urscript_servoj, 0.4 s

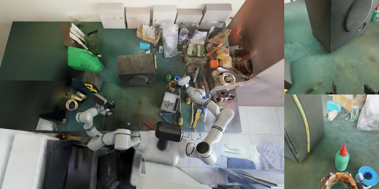R joints 62 81 -142 -72 -105 -37 190, 510 -71 66, 47 39 -79, 64 -77 0, 16. L joints 10 -88 31 111 100 115 -145, 236 408 153, 52 -24 -82, -40 -92 1, 64. Camera -19 109 1403, 28 6 -96, 17 -98 -1
servoj([1.0788, 1.4061, -2.4755, -1.2557, -1.8393, -0.6501, 3.3185]) # right
rq_move(193) # right
servoj([0.1739, -1.5445, 0.5441, 1.9395, 1.7393, 2.0125, -2.5360]) # left
rq_move(0) # left

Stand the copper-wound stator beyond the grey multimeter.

servoj([1.0668, 1.4286, -2.4853, -1.2396, -1.8523, -0.6306, 3.3105]) # right
rq_move(255) # right
